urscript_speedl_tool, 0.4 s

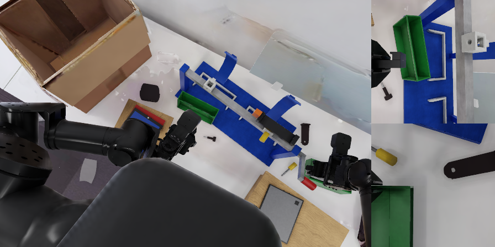R 469 914 -2, 0 100 1, 94 0 -34, 3. L 17 791 143, 39 77 51, 78 1 -62, 10. Camera 966, 0 98 20, 100 0 0

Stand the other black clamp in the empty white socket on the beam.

speedl(in_tool([0.000, 0.000, 0.000, 0.00, 0.00, 0.00]), a=5) # right
rq_move(255) # right
speedl(in_tool([0.141, -0.006, -0.051, -0.05, 0.68, 0.13]), a=5) # left
rq_move(255) # left
